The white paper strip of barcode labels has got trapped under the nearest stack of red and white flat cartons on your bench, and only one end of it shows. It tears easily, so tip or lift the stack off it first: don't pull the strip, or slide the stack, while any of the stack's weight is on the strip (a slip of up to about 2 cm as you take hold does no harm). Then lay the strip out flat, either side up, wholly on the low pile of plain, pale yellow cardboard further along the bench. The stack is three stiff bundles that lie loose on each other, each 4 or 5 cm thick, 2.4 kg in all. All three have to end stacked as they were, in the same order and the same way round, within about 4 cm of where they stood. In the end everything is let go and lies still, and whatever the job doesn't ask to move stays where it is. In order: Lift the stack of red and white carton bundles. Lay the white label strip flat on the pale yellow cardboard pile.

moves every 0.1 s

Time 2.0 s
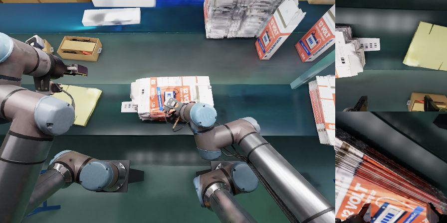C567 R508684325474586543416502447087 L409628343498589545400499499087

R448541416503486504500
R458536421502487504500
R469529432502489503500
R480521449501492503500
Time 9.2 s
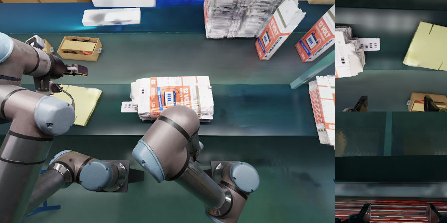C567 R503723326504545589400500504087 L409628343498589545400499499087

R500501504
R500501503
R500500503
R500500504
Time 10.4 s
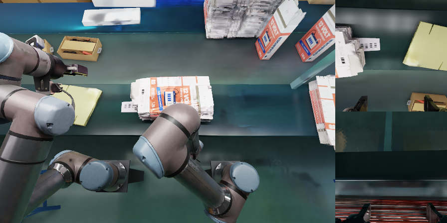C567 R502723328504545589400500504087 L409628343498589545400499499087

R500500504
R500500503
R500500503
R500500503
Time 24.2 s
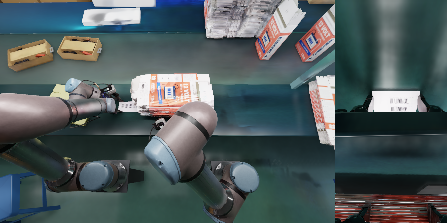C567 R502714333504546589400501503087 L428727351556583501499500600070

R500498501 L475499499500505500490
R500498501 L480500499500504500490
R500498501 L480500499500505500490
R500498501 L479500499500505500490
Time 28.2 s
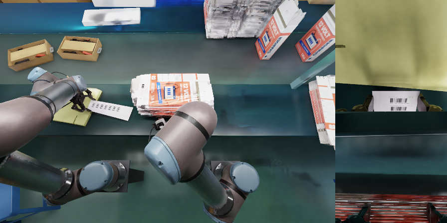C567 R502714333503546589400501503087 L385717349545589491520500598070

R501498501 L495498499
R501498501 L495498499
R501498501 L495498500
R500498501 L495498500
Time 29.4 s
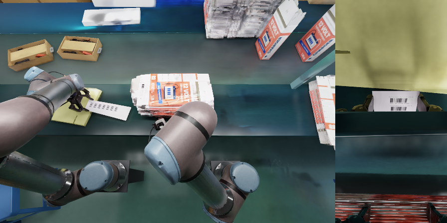C567 R502714333503546589400501503087 L383716349545589491520500598070

R501498501
R501498501
R501498501
R500498501
R500498501
R500498501
R500498501 L496500502
R501498501 L484498509500500499490
R501498501 L466496519499500498490
R501498502 L445494528499500497490
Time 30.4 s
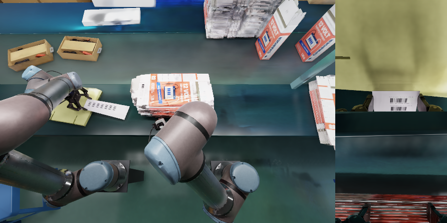C567 R502714333504546589400501504087 L380715350545589491520501598070

R500498502 L424493534498500496490
R500498502 L406493536498500495490
R500498501 L392494532498500494490
R500498501 L385496525499500493490
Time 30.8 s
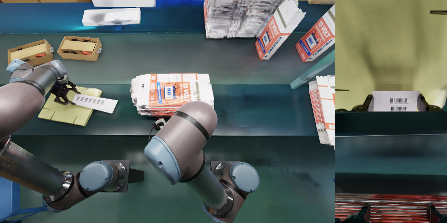C567 R502714333503546589400501503087 L362714359548587489520501598070

R500498501 L386499516499500492490
R501498501 L394501507500500493490
R501498501 L409502500500500493490
R501498501 L431503497500500495490
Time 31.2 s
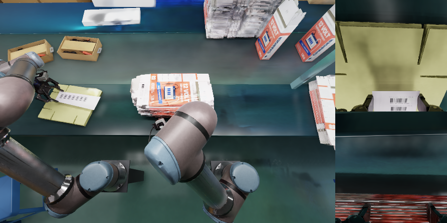C567 R502714333504546589400501503087 L333713363554584489520501598070

R500498501 L455502497500500497490
R500498501 L474502497
R500498501 L487501498
R500498501 L494501499
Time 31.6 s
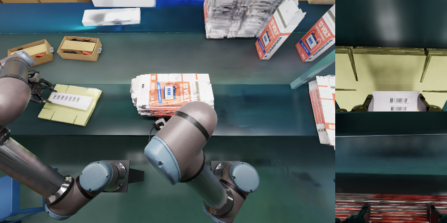C567 R502714333504546589400501503087 L324714362555582489520500598070

R501498501 L497500500
R501498501
R501498501
R500498501
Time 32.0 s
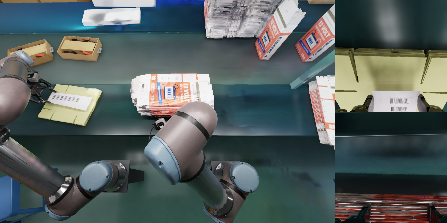C567 R502714333504546589400501504087 L323714362556582489520500598070

R500498501
R500498501
R500499501 L499502500
R500501501 L498504500
R501504500 L496507501
R501507500 L495508501
R500508499 L494509502
R500509499 L494509501
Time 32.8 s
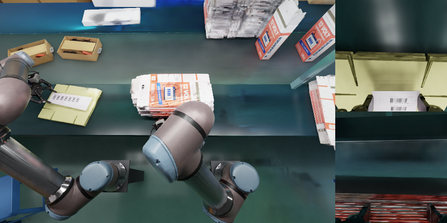C567 R502715332503546589400501503087 L322716362556582488520501598070

R500508499 L494508501
R500507499 L495507501
R500507499 L495506501
R500506500 L496505501
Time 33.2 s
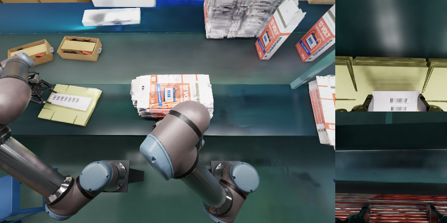C567 R502718332504546589400501503087 L321717362556582488520501598070

R500505500 L496505501
R500504500 L497504501
R500503500 L497504501
R500503500 L498503501
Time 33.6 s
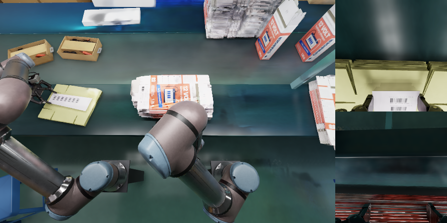C567 R502719332504546589400501504087 L321718363556582488520501598070

R500503500 L498503501
R500503500 L498503501
R500502500 L498503500
R500502501 L498503500
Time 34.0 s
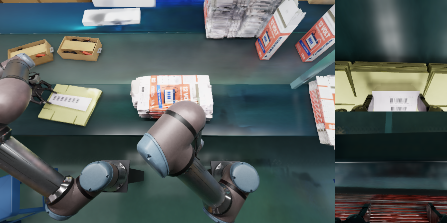C567 R502720331504546589400501504087 L320719363556582488520501598070

R500502501 L498503500
R500502501 L499503500
R500502501 L499504500
R501502500 L499504501
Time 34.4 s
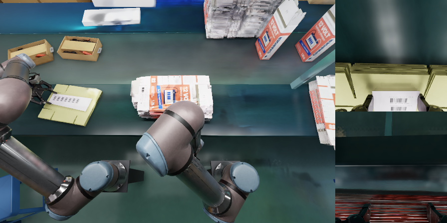C567 R502721331504546589400501504087 L320720363556582489520500598070

L499503500
R501502500 L500503500
L500503500
R500502500 L500504500
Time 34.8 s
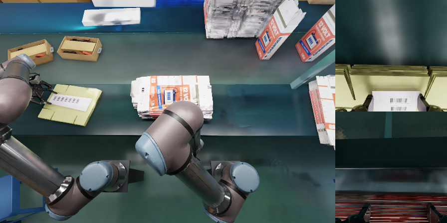C567 R502721331504546589400501504087 L320720363555582489520500598070

R500502500 L500504500
L500503500
L500502500
hold
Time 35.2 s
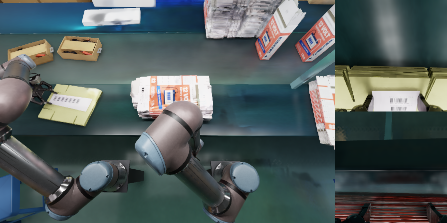C567 R502722331504546589400501504087 L320721363555582489520500598070

hold
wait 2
L500500500500500500517
L500500500500500500517
L500500500500500500517
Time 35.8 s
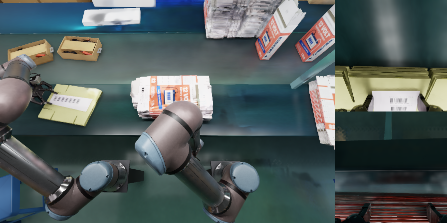C567 R502722331504545589400500504087 L320721363555582489520500598071

L500500500500500500517
L500500500500500500514
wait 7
R500497496 L500494500
R500494491 L500488500
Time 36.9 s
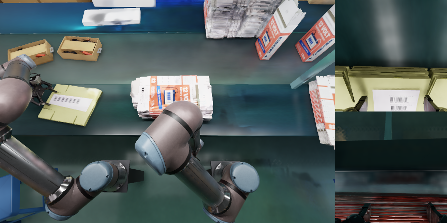C567 R502722331504546589400501504087 L320721363556582488520500598087

R500491486 L500482500
R500490483 L500478500
R500490483 L498475501
R500490484 L496475501
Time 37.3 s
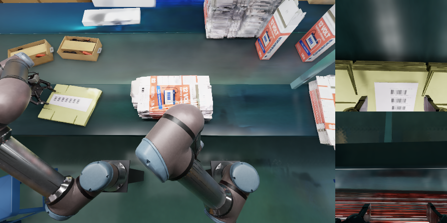C567 R502720328504546589400501504087 L320717363556582488520501598087

R501490485 L494474502
R501490485 L493474502
R501490486 L492474502
R500490486 L493475502
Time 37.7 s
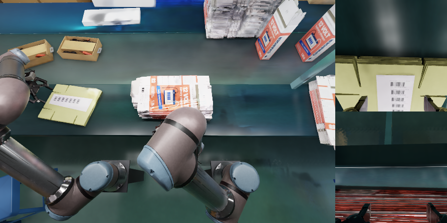C567 R502717324504546589400501504087 L319712363556582488520501598087

R500491487 L493476501
R500492488 L494478501
R500493490 L494479501
R500494492 L495483501
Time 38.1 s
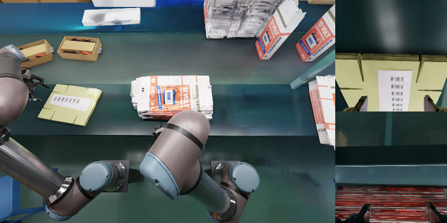C567 R502715322504546589400501504087 L317707363556582488520501598087

R501494493 L495485501
R501494493 L495486501
R501495493 L495487501
R500495494 L495487502
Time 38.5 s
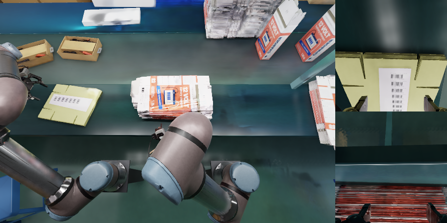C567 R502714320504546589400501504087 L316705363556582488520501598087

R500495494 L495488501
R500495495 L495490501
R500496495 L496491501
R500496495 L496493501
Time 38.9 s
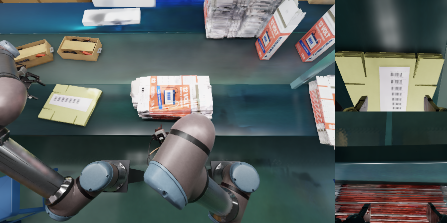C567 R502713319504546589400501504087 L315702364556582489520500598087

R500497496 L497494501
R501497496 L497494501
R501497496 L497494501
R501497497 L497495501
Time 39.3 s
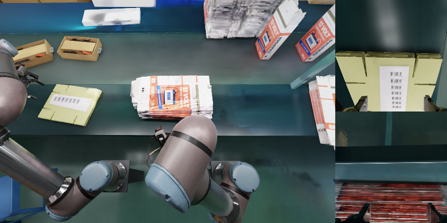C567 R502712318504546589400501504087 L314701364556582489520500598087

R500497497 L497495500
R500497497 L497495500
R500498497 L498496500
R500498497 L498496500
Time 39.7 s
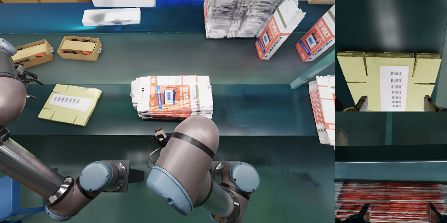C567 R502712317504546589400501504087 L314700364556582489520500598087

R500498497 L498496501
R501498497 L498496501
R501498497 L498495501
R501498497 L498495500
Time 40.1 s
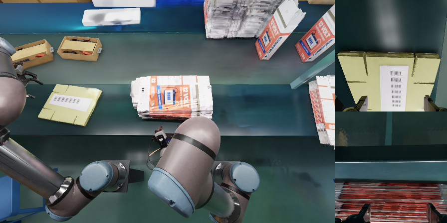C567 R502711317504546589400501504087 L313699364556582489520500598087

R500498498 L498496500
R500498498 L498497500
L499498500
hold
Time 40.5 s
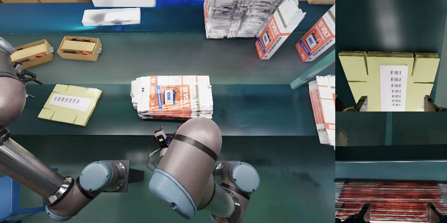C567 R502711317504546589400501504087 L313698364556582489520500598087

hold
hold
hold
hold
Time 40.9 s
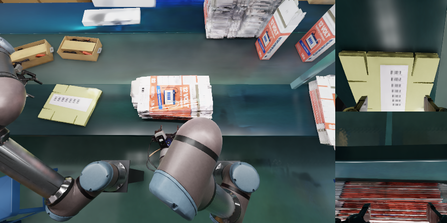C567 R502711316504546589400500504087 L313698364555582489520500598087

hold
hold
hold
hold
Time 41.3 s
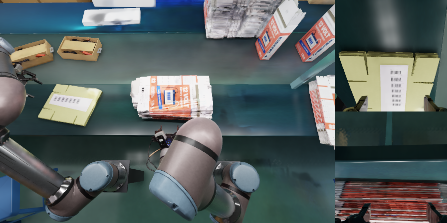C567 R502711316504545589400500504087 L313698364555582489520500598087

hold
hold
hold
hold
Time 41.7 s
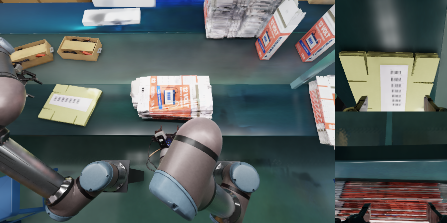C567 R502711316504545589400500504087 L313698364555582489520500598087

done
